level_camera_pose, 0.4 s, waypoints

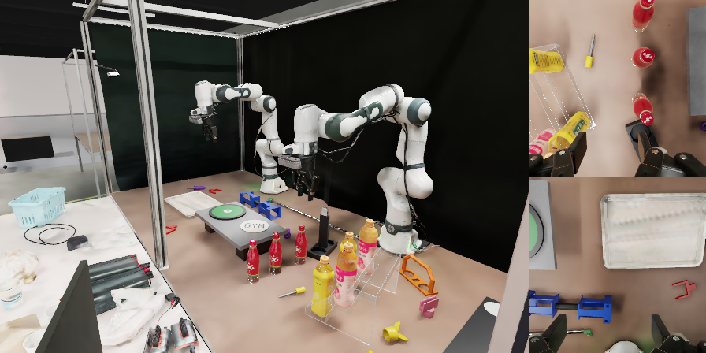R -328 306 1812, 10 99 12, -61 -3 79, 87. L 161 407 1113, 3 100 -1, -53 2 84, 58. Camera 755, 0 28 96, 100 0 0
R418577703510599512439497579087 L540602528503600499447502584058

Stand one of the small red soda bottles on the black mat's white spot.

L540625547500600500443500582057
